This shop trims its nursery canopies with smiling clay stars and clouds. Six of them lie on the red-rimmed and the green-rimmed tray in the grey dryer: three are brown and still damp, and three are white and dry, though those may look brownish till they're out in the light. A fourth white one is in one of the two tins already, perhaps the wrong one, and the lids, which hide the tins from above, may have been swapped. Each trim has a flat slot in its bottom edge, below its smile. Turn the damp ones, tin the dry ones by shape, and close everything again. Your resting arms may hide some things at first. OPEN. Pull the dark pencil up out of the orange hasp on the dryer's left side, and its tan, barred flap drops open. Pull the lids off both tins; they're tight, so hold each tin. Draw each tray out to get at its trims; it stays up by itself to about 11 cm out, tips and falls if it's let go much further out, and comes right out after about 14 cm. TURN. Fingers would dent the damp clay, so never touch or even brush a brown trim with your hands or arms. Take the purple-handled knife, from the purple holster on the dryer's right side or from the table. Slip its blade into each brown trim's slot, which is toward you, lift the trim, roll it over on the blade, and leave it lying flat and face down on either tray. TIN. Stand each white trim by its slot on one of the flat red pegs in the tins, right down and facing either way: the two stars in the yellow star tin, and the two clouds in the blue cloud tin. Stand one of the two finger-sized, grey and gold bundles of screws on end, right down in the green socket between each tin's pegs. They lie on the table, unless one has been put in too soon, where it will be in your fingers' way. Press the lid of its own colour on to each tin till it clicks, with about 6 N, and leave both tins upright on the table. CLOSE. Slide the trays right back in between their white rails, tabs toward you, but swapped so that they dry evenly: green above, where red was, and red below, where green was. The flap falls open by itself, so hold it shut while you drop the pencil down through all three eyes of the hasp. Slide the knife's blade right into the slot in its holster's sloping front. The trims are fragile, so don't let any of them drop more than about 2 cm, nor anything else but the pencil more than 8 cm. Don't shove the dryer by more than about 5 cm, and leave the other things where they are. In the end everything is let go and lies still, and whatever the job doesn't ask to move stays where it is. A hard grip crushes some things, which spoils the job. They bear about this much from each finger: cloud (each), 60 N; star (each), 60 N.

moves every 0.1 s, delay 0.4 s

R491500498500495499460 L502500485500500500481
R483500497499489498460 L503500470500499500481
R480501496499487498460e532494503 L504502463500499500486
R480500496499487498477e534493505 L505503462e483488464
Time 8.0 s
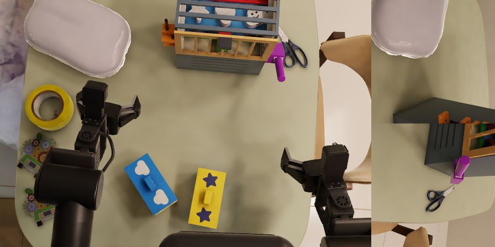C577 R569758297493559580599498510107e573714169 L454756330515557581598502481107e436723203

R479500496499486498489 L505503461499499499500e478485465
R479500496499487498500 L503503462
R480500497500487498500 L507503462499499500500
R479500496499487498500 L508502461
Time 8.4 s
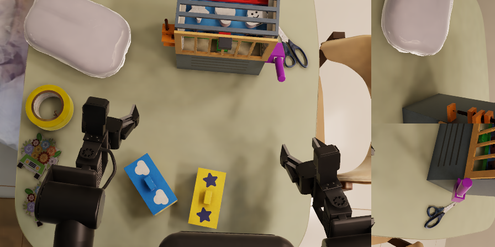C577 R563759296483560578597497523064e580713170 L455756320514557581598501482088e436721193

R480501496499488498500 L509503462500499499500e484479469
R479500497499487498500 L509503462500498500500e479477471
R479499497500486498500 L510504460
R481500497500487498500 L512502462499500499500
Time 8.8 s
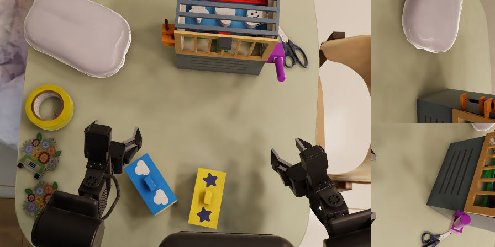C577 R554759294471562573591495541057e589711173 L457756306513557581599501484088e430715180

R481501496499488498500 L510502462499499499500
R480501496499487497500 L510503462499498499500e488475477
R480501497499487497500 L511503462e485476481
R480501497499487498500 L512503462499499500500
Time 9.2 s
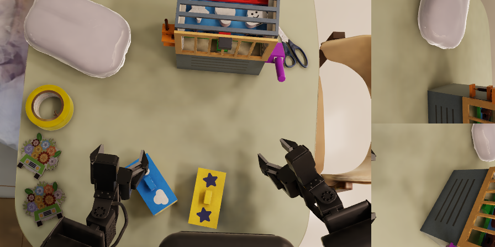C577 R546759292460564566582493557056e596710178 L460756292511556582599501486088e426707169

R480501497499487498500 L511502461
R482501497500488498500 L511503462499499499500
R481501496500488498500 L511509463499498499500e493480488
R479501496499487498500 L512514463e494485492
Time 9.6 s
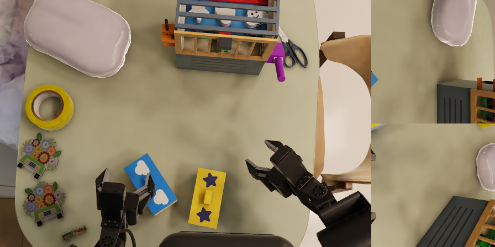C577 R538759291450566557570492571056e601710184 L464756279509555583599501489088e423698160

R481500497499487498500 L512516466498499500500
R482500498500487498500 L510524477
R481501497500487497500 L509532487
R481501497499488497500 L507533493500499499500
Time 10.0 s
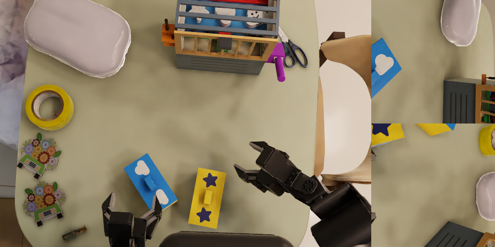C577 R530760289443568546556492582056e604710192 L468757265507554584600500492088e422690154

R481500497499488498500 L507533499e504521514
R481501497500487498500 L507536502e503524519
R482501497500487498500 L506534505501499500500
R478501497499485498500 L504519504
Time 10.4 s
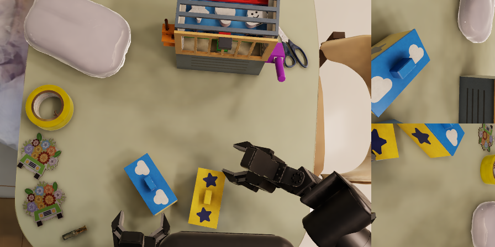C577 R522760287437570534540491591056e605710201 L471767257506556583600500493088e424691153

R473500496499483497500 L502506502e495507509
R470500496500481497500 Le489504509
R470500496500481498500
R471500497499481497500
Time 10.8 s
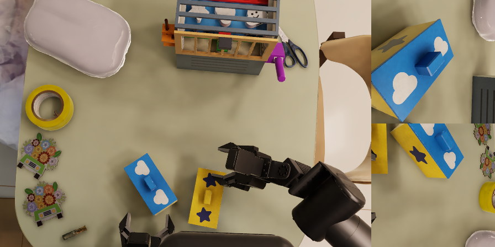C577 R514761285434572521522492597056e605710210 L474780257505556583600499494088e426698158

R471500496499481497500
R471499497500481497500
R472501496500482497500 Le492502506
R482500499500489498500 Le491502507
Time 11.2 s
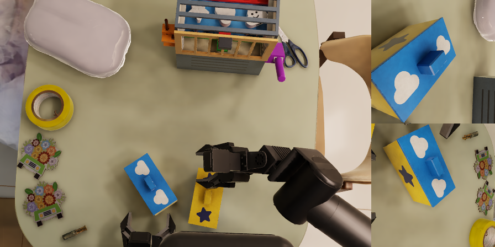C577 R503761282434575502496494600056e600711223 L474781257505555583600499495088e424699160

R484500499500490499500
R484501497499489498500
R482500497500489498500
R489500500500493499500
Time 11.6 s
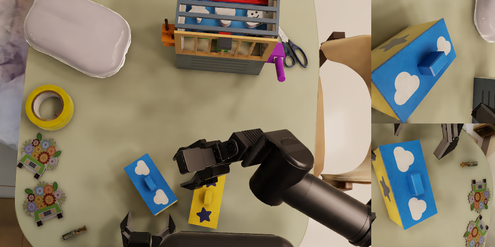C577 R492761280438577485471496596056e592710235 L474781257504555583600499495088e423700161

R492501500500494499500
R492501498500494499500
R491500498500494499500
R492501499500495499500
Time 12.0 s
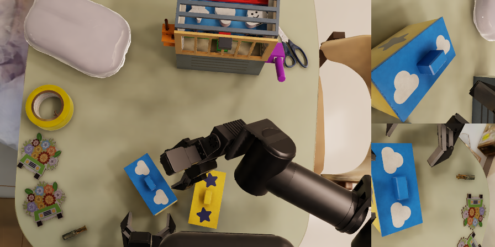C577 R486761278442578476458497591056e586709242 L474781257505555583600499495088e422700162

R493501499500495499500 Le495501504
R493501498499495499500 Le495501504
R493501499500495499500
R495500500
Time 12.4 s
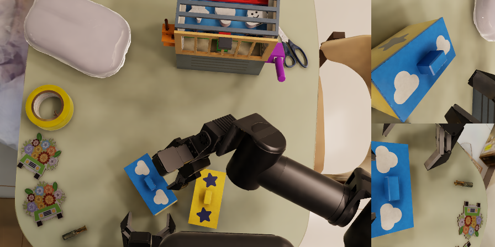C577 R483761278445579471451498587056e582709245 L474781257505555583600499495088e422700162

R498500500
hold
hold
hold
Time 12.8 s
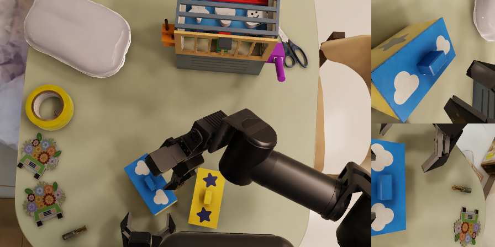C577 R480761277448579467446499584056e579708248 L474781257505555583600499495088e421700163

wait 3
R495507496
R489514493
R486518490
R486519489
R492512493499500500460
R498504496499500500460
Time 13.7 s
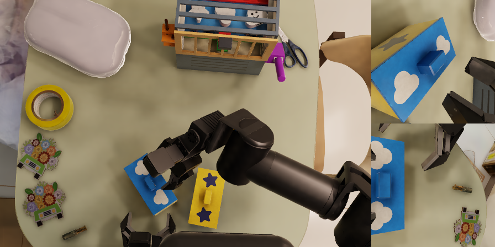C577 R478763277449579467445499584056e578708248 L474781257505555583600499495088e421700163

R500500500500501500460
R500500500500501500467
R500500500500500500467
R500500500500500500467
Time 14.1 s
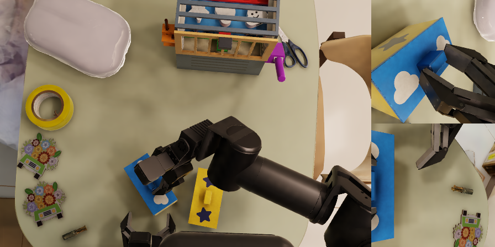C577 R474769274449579467445499583040e574710247 L474781257505555583600499495088e421700163

R500500500500507501490
R500500500500515501490
R500500498500518500490
R499500497499517500490e507508484
R499500497499517501490e506507484
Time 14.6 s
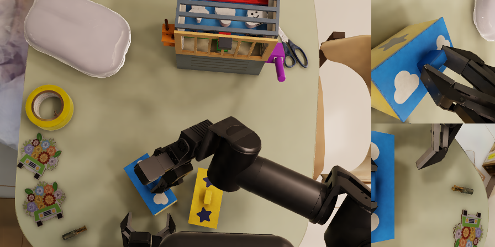C577 R474769274448579468447499585034e574710246 L474781257505555583600499495088e421700163

R501500498500517500490
R500500497499517500490
R499500496499517501490
R499499497499517501490 L501504507
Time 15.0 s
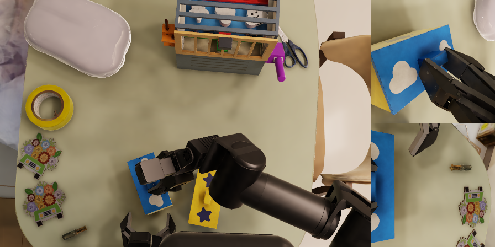C577 R474769274442579482469499595034e576714239 L474781257505555583600499495088e421700163

R499499497499517501490 L501509514
R499499497499510501490 L501511519500500501500
R499500496 L500511520
L501506513500500500460
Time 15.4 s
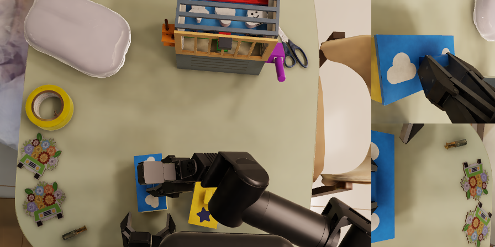C577 R474769275439579497493499600034e577717232 L474781257505555583600499495088e421701163

Re501499504 L500501506500500500460
Re501499504 L500500501500500500460
L501500500500500500460
L501500500500500500460
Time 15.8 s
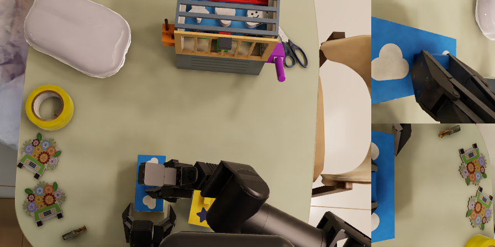C577 R474769274438579504505499600034e575720226 L474785263504555583600500495084e423704167

L501500501500500500460e497501503
R499495499 Le496501503
R499490499
R498484499
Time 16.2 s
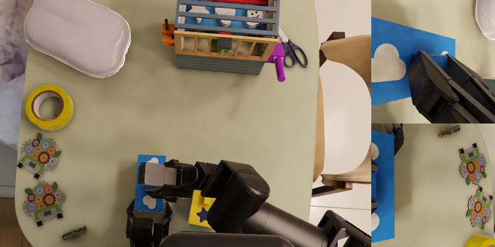C577 R474769274438579504506499600034e575719226 L474785264504556583600500495068e423705167

R497481499
R499475506
R502468515
R502466518
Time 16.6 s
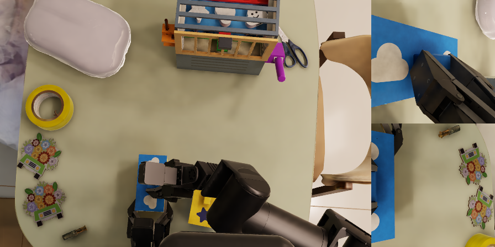C577 R475767274439579504506500600034e576719227 L475785264504556583600500495068e423705168

R505474527 L499500499500500500521
R507481535 L500500499500500500521
R509485540e503486526 L500500499500500500518
R509491540e504486525 L500500499500500500506e496500503
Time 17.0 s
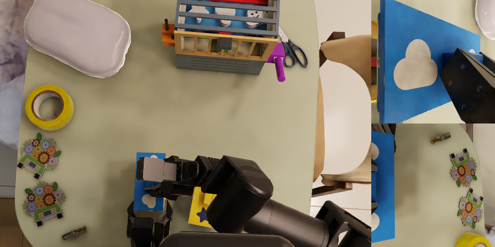C577 R475757275439579502505501600034e575717232 L474785264504555583600500495068e423705168

R511496543 Le495500503
R512499543
R511502542
R510506541
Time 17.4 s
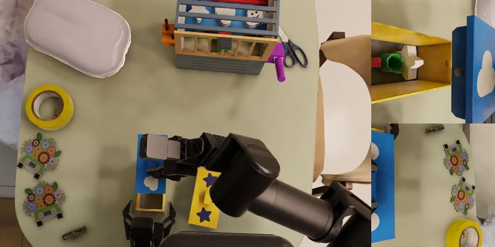C577 R477750286438578501504501600034e576714240 L474785264504555583600500495087e422705168

R510508538
R508517530
R505527523
R505533517
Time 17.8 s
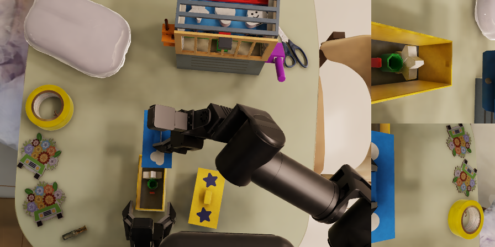C577 R480751300438579502504500600034e576710246 L474785264504555583600500495088e421705169

R504534513e495497505
R503535511e494497506
R505531511
R503521508
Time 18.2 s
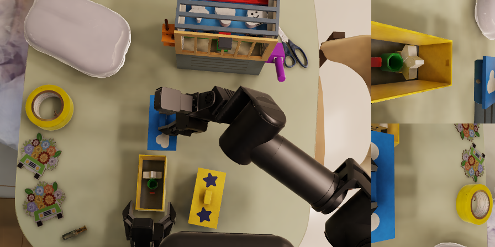C577 R483759311438578503504500600034e574708249 L474785264504555583600500495088e421706169

R501517506
R501515505
R502515505
R501512504
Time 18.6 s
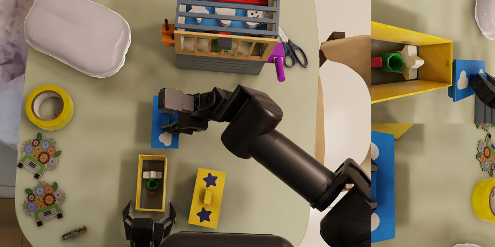C577 R484772314438579503505500600034e572708250 L474785264504555583600500495088e421706169

R501510503e499495506
R501508503e500495507
R504507505
R503507504
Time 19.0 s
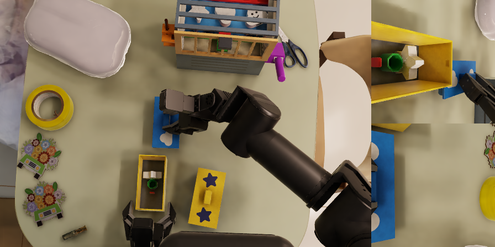C577 R484778315438579503505500600034e570708250 L474785264504555583600500495088e421706169

R500507503
R500505503
R501503503501500499523
R501501503501500499523
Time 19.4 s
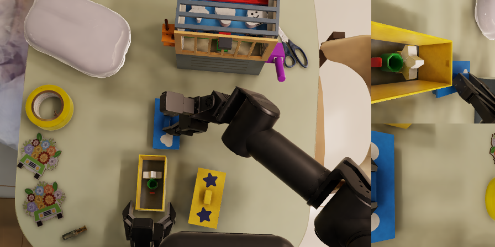C577 R484782315438579503505500600034e569707252 L474785264504555583600500495088e421706169

R500499503501500500520
R501499503501501500507
R502499503
R501499503
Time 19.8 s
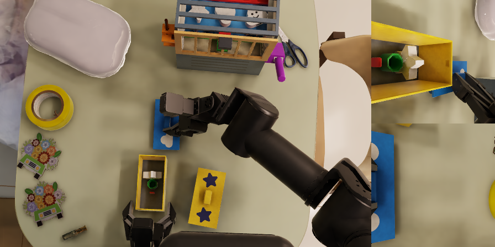C577 R484784315439579503504500600042e568707252 L474785264504555583600500495088e421706169

R501500502
hold
hold
hold
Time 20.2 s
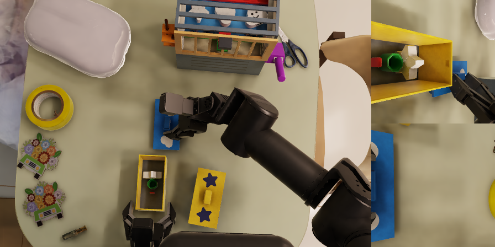C577 R484784315439579503505500600056e568707252 L474785264504555583600500495088e421706169

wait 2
R507487499
R514473498
R513474498
R508479486501502501532
R505480474501505502532
R503483470500505502523
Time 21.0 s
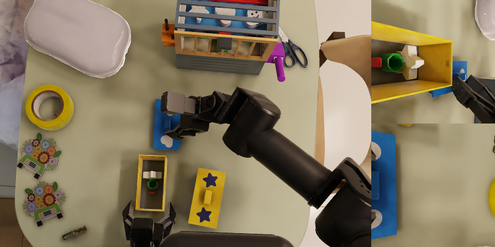C577 R486781315439579504505499600056e571707251 L474785264504555583600500495088e421706169

R504485468500505502507 L501486504
R505485467501506503500 L501472507
R505485463500507503500 L501463509
R503491474499505502500 L500477504
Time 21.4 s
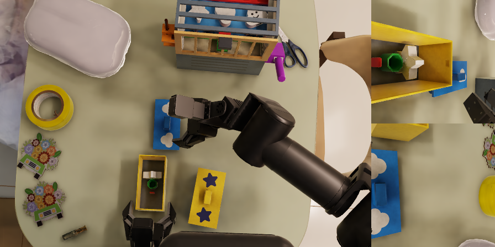C577 R490771310439578508510498599084e581708246 L474785264504555583600500495088e421705169

R504493474500506503500 L502483502499504501500
R509494470502510503500 L504485501498508502500
R509494460501511504500 L505479505499509501500
R510497459500513504500 L506485503499512501468
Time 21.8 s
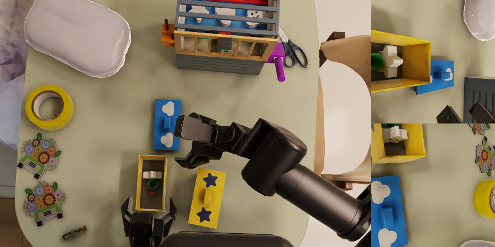C577 R492766298437577515519497598088e588712235 L475775267504555583600500495088e418703168

R512499460500514504500 L508490501499514502468
R509501466500511504500 L506494500499512503477
R510502467500512504500 L508493502499512502493
R513501465501514504500 L509493501499514502500
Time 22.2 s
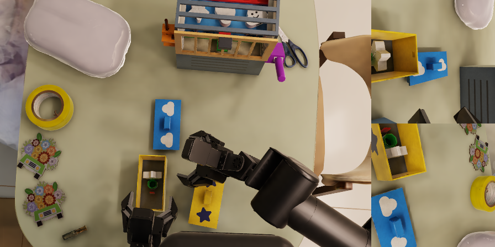C577 R495762288438573527534494594088e592715221 L477769268512557581599501485084e412701170

R510503466500511503500 L507493502499512502500
R510503466500511503500 L507493502499512502500
R512501466501514504500 L508492502499514502500
R510503467500511504500 L506493502500512502500
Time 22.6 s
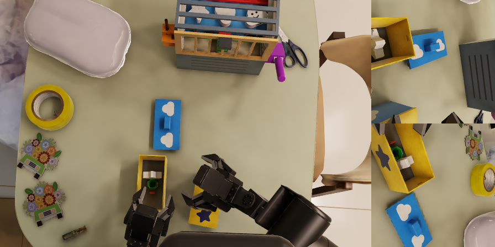C577 R500762276440569541551493586088e595716201 L480767267525560576594504467057e405699175

R510505466500512504500 L507493503500512502500
R513505466501515504500 L509494501498515503500
R510508467499511503500 L507493502499512502500
R512518473499511503500 L507493503500512502500
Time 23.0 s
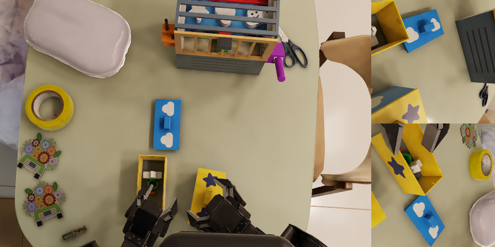C577 R505762265445565553566494575088e597711181 L483765267536562569586505450056e399698181

R515524479501515504500 L510495500498515502500
R511523480499510502500 L507494502499511502500
R508526489499508501500 L506494503500509502500
R509530501502509502500 L508497500499511502500
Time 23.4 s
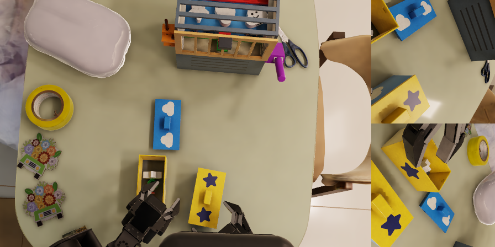C577 R509763255453560565579496561088e598703167 L486763267546565561576507435056e395697188

R510538500501510502500 L507496502500512502500
R507525501500506501500 L504496502500508501500
R502510500 L506496502500511502500
L510497499498516502500
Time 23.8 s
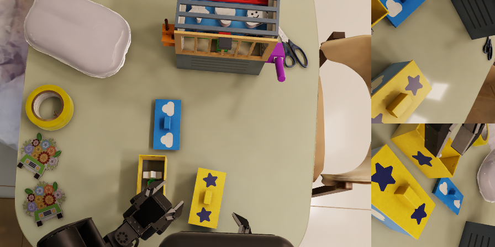C577 R514772250461557573588498548088e595701161 L489762267553568551564507424056e392697195

L511495503499518503500e500504527
L511495504499518503500
L512496504499518503500
L510497505500518504500
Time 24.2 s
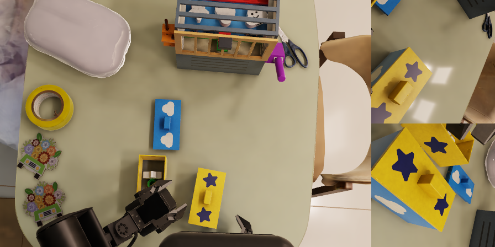C577 R516780250466556575591499542088e590703161 L492761266559570540551506414056e391697202

L510498505500518504500
L510498504499519503500
L506499505500511502500
L506498506501509501500
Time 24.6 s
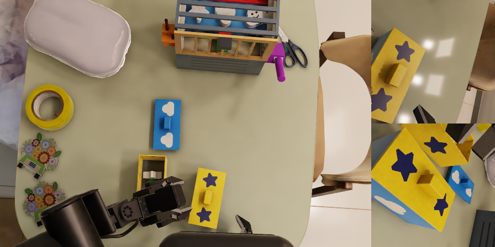C577 R516780250465556575591499542088e590703161 L496760265565574521526504404056e391699213

L508499500499511502500
L508499502499511502500
L508498503499512502500
L508499503499513502500
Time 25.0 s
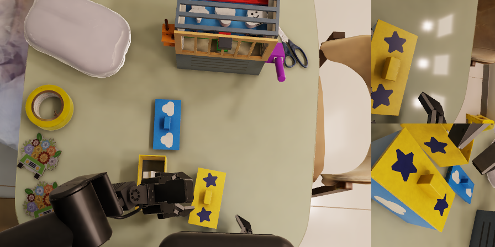C577 R516780250465556575591499542088e590703161 L499760266564576506505503400056e393699224

L509498503500512501500
L506499503500506501500
L502499502
hold
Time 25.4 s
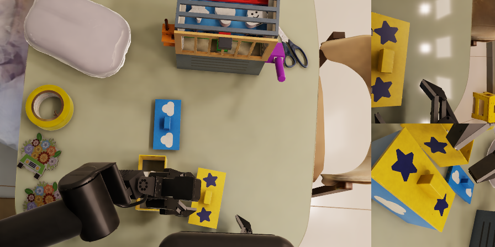C577 R516780250465556575591499542088e590703161 L502761265562578493488500401056e395700231

hold
hold
L506508498
L512515497
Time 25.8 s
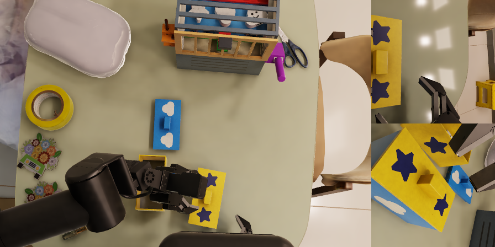C577 R516780250465556575591499542088e590703161 L503760266560579488480500402056e398700235

L516520495
L517520495
L510512496500501499460
L504504497500501499460
L500501500500500500460
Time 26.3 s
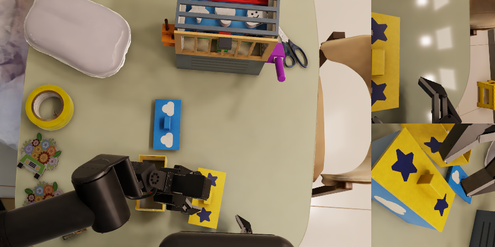C577 R516780250465556575591499542088e590703161 L506764266560579488480500402056e400702235

L499501500500499500467
L499501500500499500467
L500501500500500500467
L500501500500493500490
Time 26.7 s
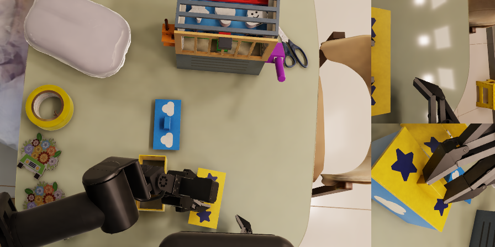C577 R516780250465556575591499542088e590703161 L510768264561579487479500402034e403705235

L500501500500486500490
L500501498500482500490
L500501497499482500490
L500501497499483500490
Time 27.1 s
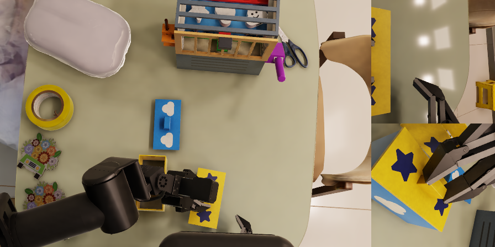C577 R516780250465556575591499542088e590703161 L510768265561578489481500402034e403705234

L500501497499483500490
L500501496498482500490
L500501496498482499490
R497505506 L501501495499483499490
